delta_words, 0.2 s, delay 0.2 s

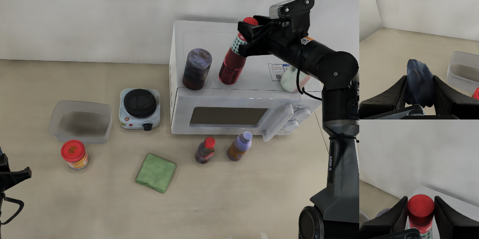R 194 409 470, -50 32 81, 85 1 52, 33. L -386 691 240, -29 42 86, 95 1 32, 28. Camera 881, 9 87 48, 100 -10 0

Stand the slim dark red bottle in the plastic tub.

R left 18 up 18 near 47 cw 9 close 33 L right 0 tipaway 0 close 28
